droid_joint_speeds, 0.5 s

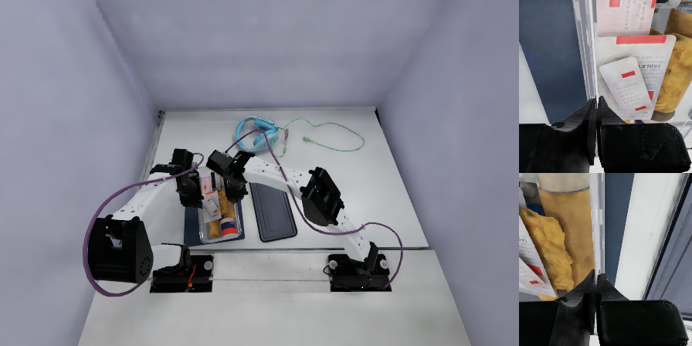R joints 60 135 119 -61 2 49, 227 134 64, 15 19 -97, 21 -97 -15, 3. L joints -5 75 46 -50 5 -17, 209 263 69, 19 -10 -98, 19 -97 13, 2. Camera -114 37 846, 51 0 -86, 0 -100 0

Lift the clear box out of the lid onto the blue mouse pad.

[0.01, 0.00, 0.07, -0.07, 0.01, -0.01, 0.77, 0.01, -0.02, 0.05, -0.07, 0.01, 0.01, 0.77]
